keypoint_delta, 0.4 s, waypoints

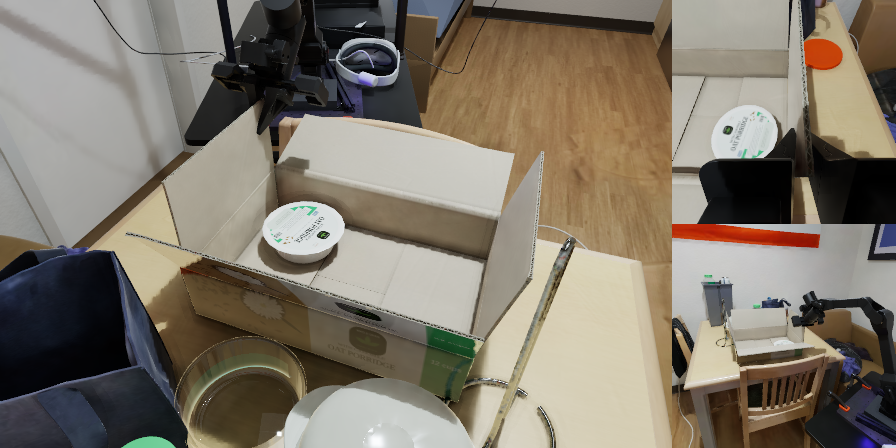R -127 372 682, -26 69 -68, -94 -1 35, 3. Camera 562, 0 65 76, 100 1 0

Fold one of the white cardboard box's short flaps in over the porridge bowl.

R515502545482500505491500505
